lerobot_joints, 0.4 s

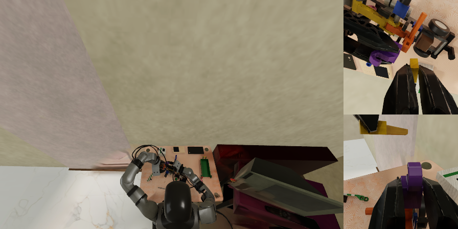R joints -35 -19 37 11 27 0 27, 313 71 128, 39 91 -11, 92 -39 3, 18. L joints -114 70 -105 8 5 -52 -47, 291 116 177, 13 -26 -96, -5 96 -27, 6. Camera -55 50 1145, 64 0 -77, 2 -100 2
{"right_j1.pos": -35.4, "right_j2.pos": -19.1, "right_j3.pos": 36.9, "right_j4.pos": 11.3, "right_j5.pos": 27.1, "right_j6.pos": 0.5, "right_j7.pos": 27.5, "right_grip.pos": 23, "left_j1.pos": -113.7, "left_j2.pos": 70.0, "left_j3.pos": -104.6, "left_j4.pos": 7.6, "left_j5.pos": 5.1, "left_j6.pos": -51.9, "left_j7.pos": -47.3, "left_grip.pos": 8}

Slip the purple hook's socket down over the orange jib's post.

{"right_j1.pos": -37.7, "right_j2.pos": -15.6, "right_j3.pos": 37.1, "right_j4.pos": 16.6, "right_j5.pos": 26.4, "right_j6.pos": -2.4, "right_j7.pos": 28.0, "right_grip.pos": 0, "left_j1.pos": -113.7, "left_j2.pos": 70.0, "left_j3.pos": -104.6, "left_j4.pos": 7.6, "left_j5.pos": 5.1, "left_j6.pos": -51.9, "left_j7.pos": -47.3, "left_grip.pos": 0}
